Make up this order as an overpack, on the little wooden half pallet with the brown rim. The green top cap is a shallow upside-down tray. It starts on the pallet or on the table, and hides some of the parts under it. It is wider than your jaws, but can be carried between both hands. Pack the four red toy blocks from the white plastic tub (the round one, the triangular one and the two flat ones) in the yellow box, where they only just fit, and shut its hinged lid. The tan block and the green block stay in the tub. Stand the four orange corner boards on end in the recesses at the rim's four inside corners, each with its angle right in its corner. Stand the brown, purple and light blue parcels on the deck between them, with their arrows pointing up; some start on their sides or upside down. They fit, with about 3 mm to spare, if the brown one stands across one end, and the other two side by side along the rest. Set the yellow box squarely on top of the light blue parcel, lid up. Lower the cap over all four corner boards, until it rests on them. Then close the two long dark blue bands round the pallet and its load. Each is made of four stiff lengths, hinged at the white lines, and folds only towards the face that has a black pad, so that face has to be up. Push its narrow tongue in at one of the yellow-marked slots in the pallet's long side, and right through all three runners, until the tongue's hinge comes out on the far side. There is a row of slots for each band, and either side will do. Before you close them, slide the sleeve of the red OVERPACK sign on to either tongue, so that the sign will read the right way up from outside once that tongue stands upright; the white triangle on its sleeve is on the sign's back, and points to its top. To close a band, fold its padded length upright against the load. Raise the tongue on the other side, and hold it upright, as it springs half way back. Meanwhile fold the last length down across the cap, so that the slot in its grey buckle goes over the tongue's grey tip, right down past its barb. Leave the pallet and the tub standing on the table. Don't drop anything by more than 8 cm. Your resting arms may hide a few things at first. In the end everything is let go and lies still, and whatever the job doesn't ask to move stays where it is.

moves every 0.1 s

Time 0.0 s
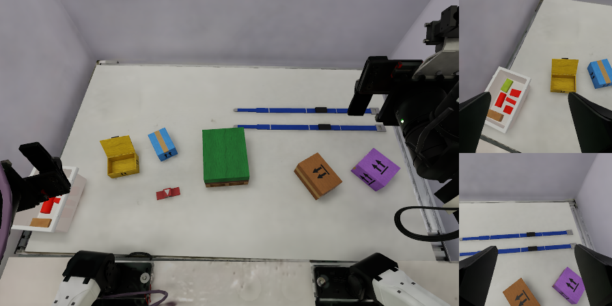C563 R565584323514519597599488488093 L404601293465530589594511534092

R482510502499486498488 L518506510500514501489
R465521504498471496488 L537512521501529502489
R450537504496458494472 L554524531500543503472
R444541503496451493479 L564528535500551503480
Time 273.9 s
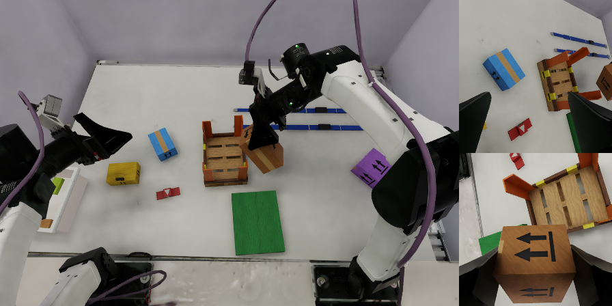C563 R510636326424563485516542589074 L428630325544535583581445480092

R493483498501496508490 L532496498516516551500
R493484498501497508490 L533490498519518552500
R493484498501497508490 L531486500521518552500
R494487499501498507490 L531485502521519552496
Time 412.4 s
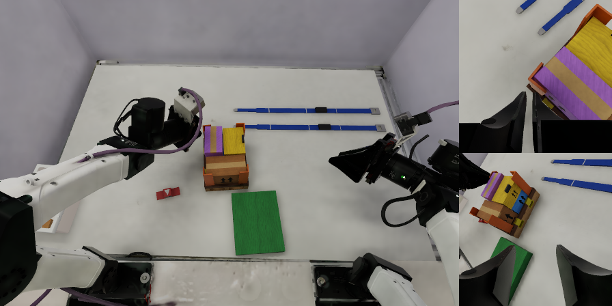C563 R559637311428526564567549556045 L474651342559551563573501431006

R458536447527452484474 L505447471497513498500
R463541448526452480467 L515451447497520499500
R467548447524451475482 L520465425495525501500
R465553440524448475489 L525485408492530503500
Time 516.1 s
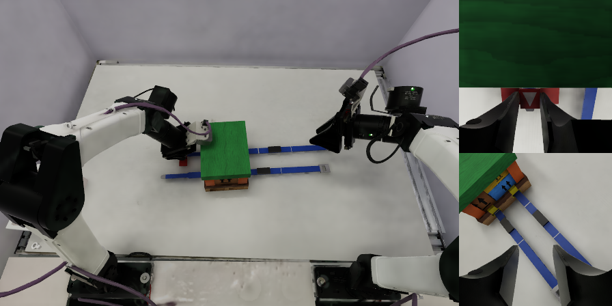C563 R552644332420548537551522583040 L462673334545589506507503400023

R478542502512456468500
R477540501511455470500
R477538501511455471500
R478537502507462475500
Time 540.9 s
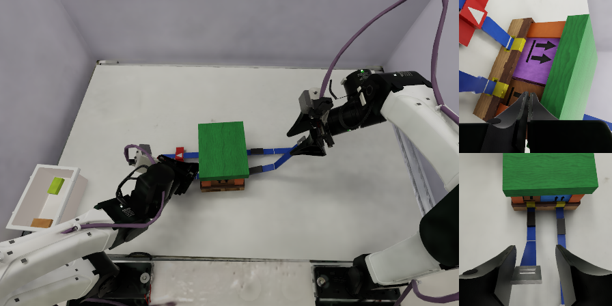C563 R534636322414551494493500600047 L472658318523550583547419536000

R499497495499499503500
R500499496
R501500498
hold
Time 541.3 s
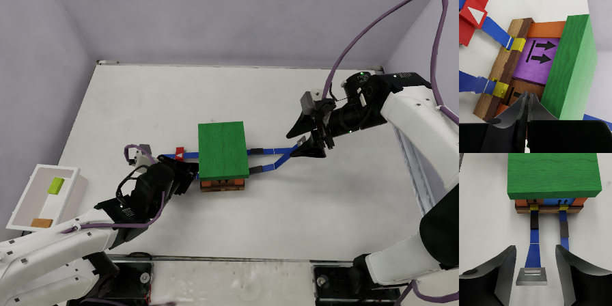C563 R534636320413549493492501600047 L472658318523550583547419536000

hold
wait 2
R506499503503500495500 L494509493497500502500
R512499505505500490500 L488517485494500505500
R516495504504500488500 L482517476492501506500
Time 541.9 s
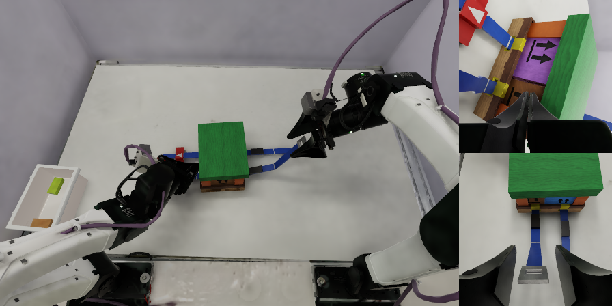C563 R535636320414550493492501600047 L471658318524551583547420536000

R519491503504500487500 L476517466491502507500
R518491500503501489500 L476514461490509505500
R516495497500501491500 L480514459489516503500
R512498496500501493494 L474518465487520500500
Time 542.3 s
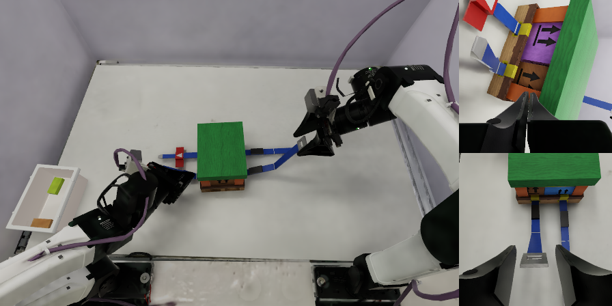C563 R538634320417555493493502600047 L467656310532552579548419534000

R509497498502500494494 L467522469486522498500
R507496501503500495487 L462521478487521497500
R506496502504500495487 L465517481488522496500
R506496503504500495487 L471515488492521496500
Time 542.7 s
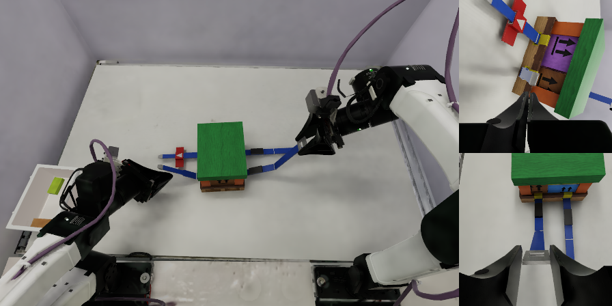C563 R539634319417555492493504600031 L451658311540557572548420536000

R506496503504500495487 L476510496497519495500
R505496503504500496488 L488502499501516496500
R504497502503500497490 L492499507502512496500
R502498501502500498494 L493496512503509497500
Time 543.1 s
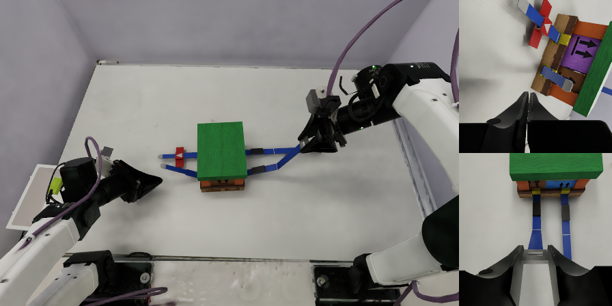C563 R540633319419558494493501600028 L445664311549560564548421537000

R501499501501500499494 L492497514502505498500
R500500501501500500494 L495499516501500499500
R500500501500500500504 L502497515501498501500
L504497516500496501500
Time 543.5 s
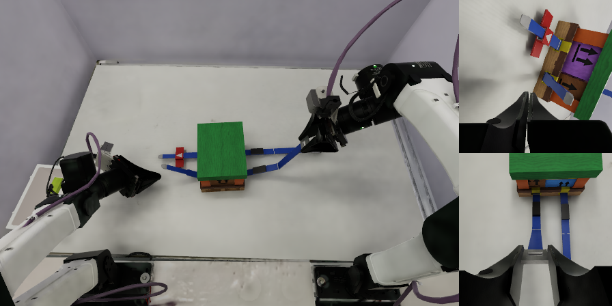C563 R540633319420559494493501600028 L443665314550560563549421537000

L503497516499494502500
L502498515498494501500
L502498513498495501500
L504498511498496500500
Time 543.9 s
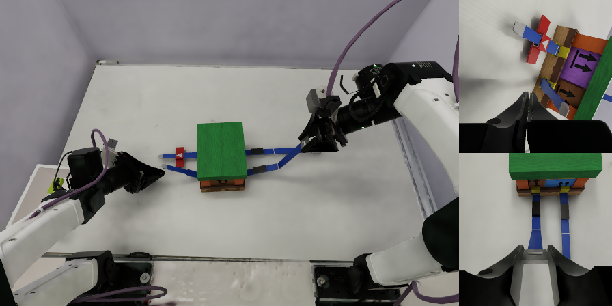C563 R540633319420559494493501600028 L445666317548561563549422538000

L505498510498497500500
L504498509
L502497508
L499496507499497500500
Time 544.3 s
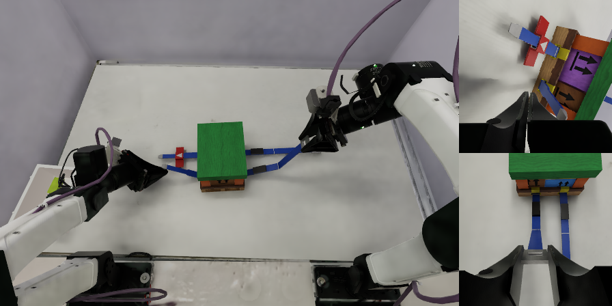C563 R540633320420559494493501600028 L447666318548562562550422539000

L499496505
L498496505
L499497504
L499498503
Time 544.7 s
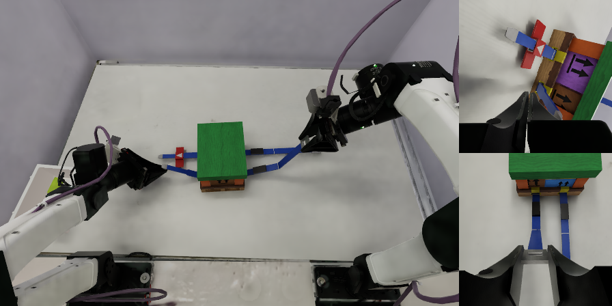C563 R540633320420559494493501600028 L447665320547561563549422539000

hold
L500501499
L500502498
L500502498
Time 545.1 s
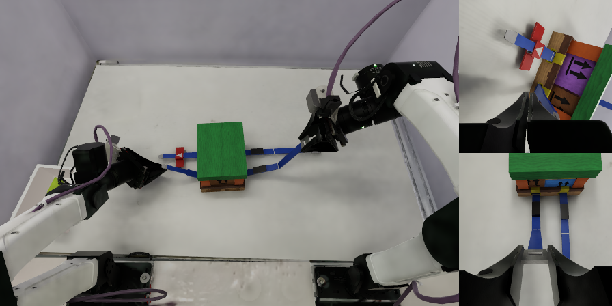C563 R540633320420559494493501600028 L447665320547562563548422540000

L500501498
hold
hold
hold
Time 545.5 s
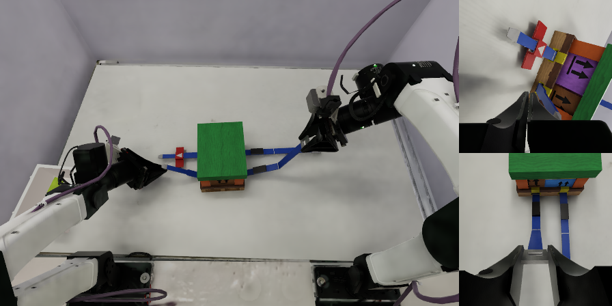C563 R540633320420559494493501600028 L447665319547562563548423541000

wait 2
R498501500 L506498500501497500500
R496501499500499501500 L511497499502495501500
R496501499 L517492501504494501500
R496501500 L517487504506493501500
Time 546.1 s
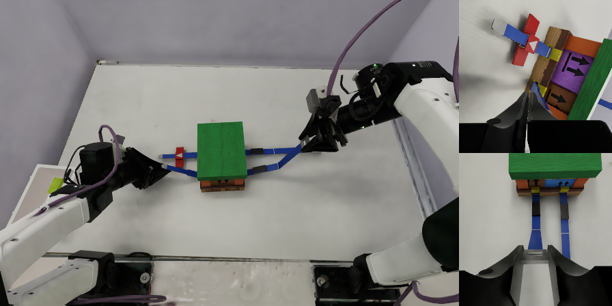C563 R540633320420559494493501600028 L451663319546562564549422540000

R496501500 L515489505507491502500
R496501500 L514492505507490502500
R496501500 L515489508510489502500
R496501500 L515486510512487502500
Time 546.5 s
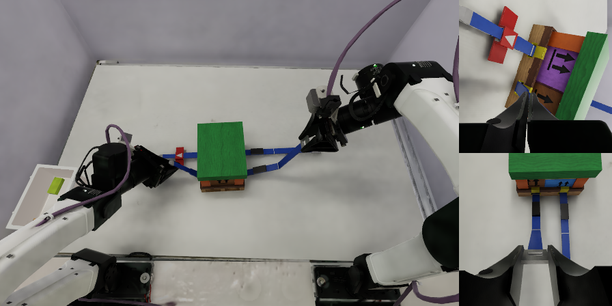C563 R540633320420559494493501600028 L458659320541559570550421537000

R497501500 L516489508512487502500
R498500500 L515492507511488502500
R498500500 L509496506509490501500
R498500499 L505499504507491501500
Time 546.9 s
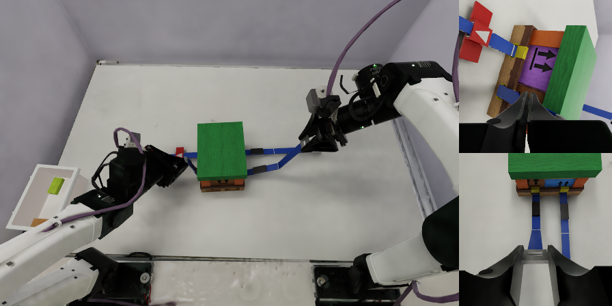C563 R540633320420559494493501600028 L465656321535553577550420532000

R498500499 L504503502505493501500
R498500499 L505506499504495501500
R498500499 L502507498502497500500
R498500498 L501507497
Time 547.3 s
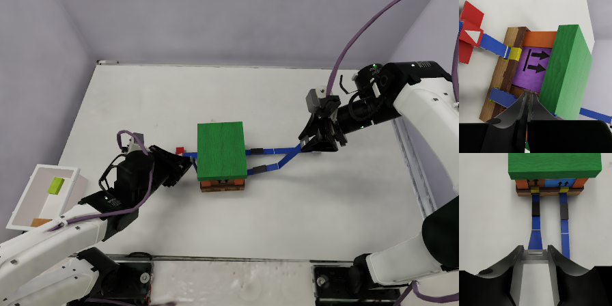C563 R540633320420559494493501600028 L467655322532551580550419531000

R498500498 L502509496
L505510494501500500500
L507511494
L504511494
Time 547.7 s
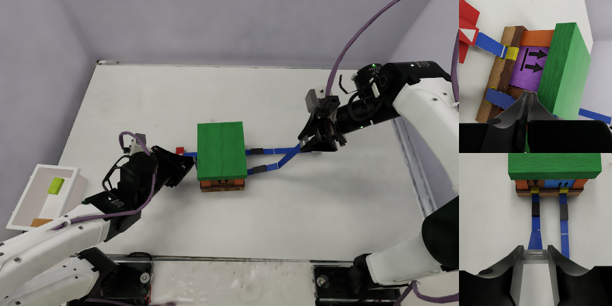C563 R540633320420559494493500600028 L469655322532549581549419530000

L501511494
L500510493
L500510493
L499511493
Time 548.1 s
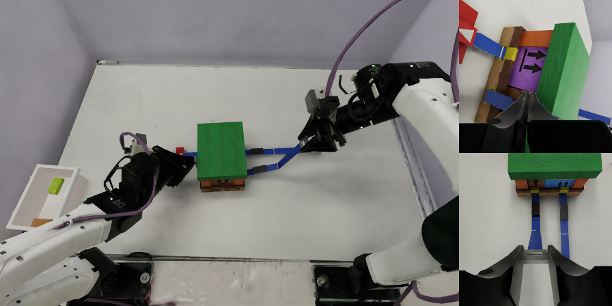C563 R540633320420559494493500600028 L469655322531549582549418530000

L499511493
L499510493
L500506496
L501502498
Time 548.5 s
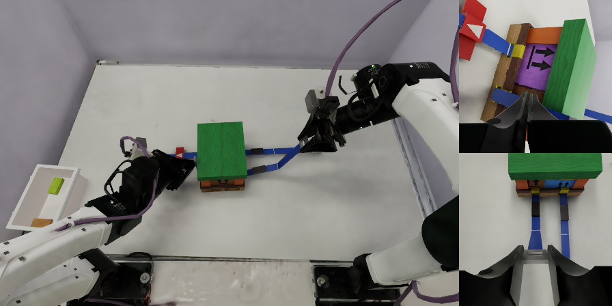C563 R540633320420559494493500600028 L469658321531550581549419531000

hold
hold
hold
R496499503501504488500
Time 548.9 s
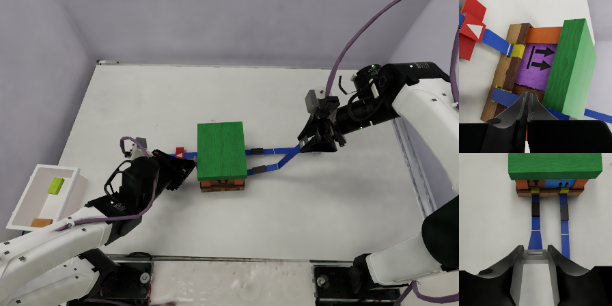C563 R540633320420559494493501600028 L469658321531549581549419531000

R492499505501507477500
R485500503501507468500
R483501502501507463500
R483499500502505467500
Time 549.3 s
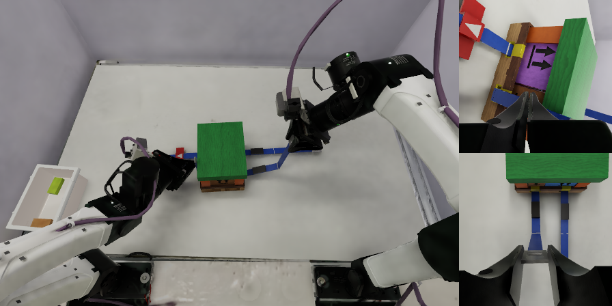C563 R531631319434575495492500600028 L469658320531550581550419531000

R483497499503503472500
R495501501501504479500
R505505503500505485500
R511505504499505490520
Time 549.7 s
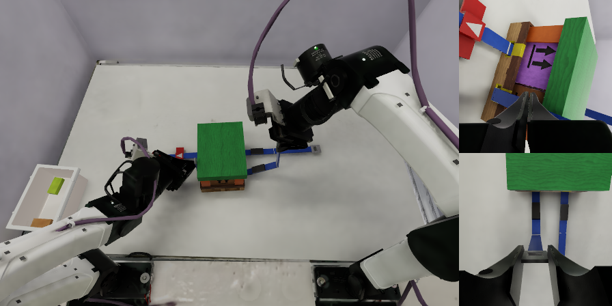C563 R525630318445584496491499600029 L469658320532550581550419531000

R513505504499505491520
R513505505500505491517
R511504508501504492500
R510503509502503493500 L498500501
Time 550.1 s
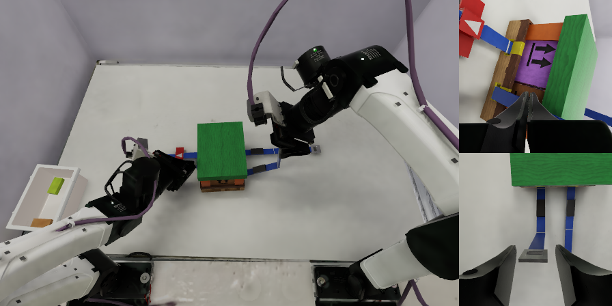C563 R526631317448585494493503600047 L469658320533550580550419530000

R508502508503502494500 L498500501
R507501506503502496500 L498499502
R505500504502501498500 L498499502
R502499502 L498500501
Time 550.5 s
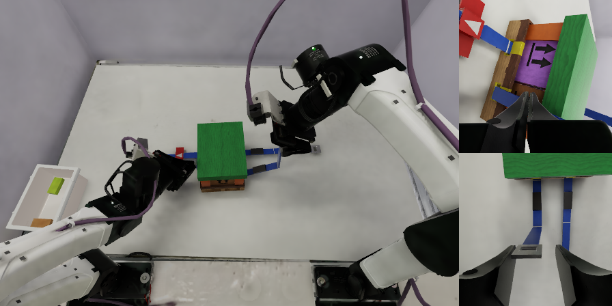C563 R528631318452588496495502600047 L469658320533550580550419530000

R494496503502497508500 L499500501
R486492503503495516500 L499500501
R486488503503494528500 L499499501
R487484502503493539500
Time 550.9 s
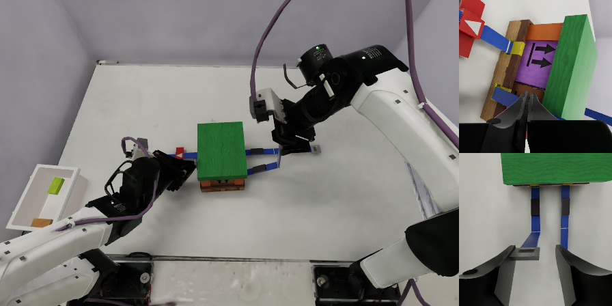C563 R527631319447584496494501600047 L469658320533550580550419530000

R493483497501494544500
R495481495500495546500
R498486495500497537500
R501492497499499528500
